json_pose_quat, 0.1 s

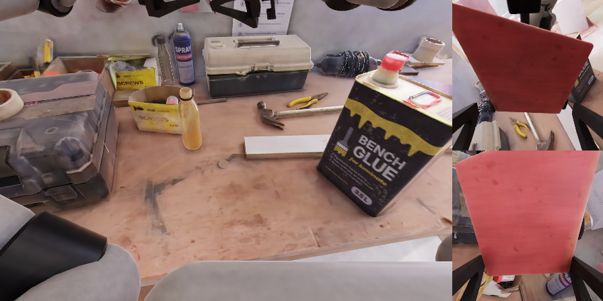R 512 68 368, 26 95 -17, 86 -14 49, 78. L 513 105 384, -11 -99 -13, -84 16 -52, 89. Base. Camera 64 59 439, 70 0 -71, 0 -100 0
{"right": {"position": [0.512, 0.068, 0.368], "rotation": [0.246, -0.467, -0.608, -0.593], "gripper": 0.078}, "left": {"position": [0.513, 0.105, 0.384], "rotation": [0.352, 0.328, -0.676, 0.558], "gripper": 0.089}, "base": [0.000, 0.000, 0.000]}

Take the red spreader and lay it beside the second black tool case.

{"right": {"position": [0.512, 0.068, 0.367], "gripper": 0.037}, "left": {"position": [0.509, 0.099, 0.388], "rotation": [0.352, 0.322, -0.679, 0.558], "gripper": 0.090}}
